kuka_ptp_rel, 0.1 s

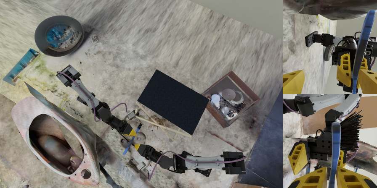R joints 76 75 32 43 -14 -90, 64 2 256, 1 100 0, 1 0 100, 11. L joints -60 64 27 26 27 -89, 108 54 221, 3 -98 -17, 7 -17 98, 66. Camera 175 113 1259, -31 -18 -93, -50 86 0

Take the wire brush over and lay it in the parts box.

R: GRIP(0.0)
L: PTP_REL {A1 -0.02, A2 -0.20, A3 -0.02, A4 -0.12, A5 -0.15, A6 0.00}
L: GRIP(66.0)
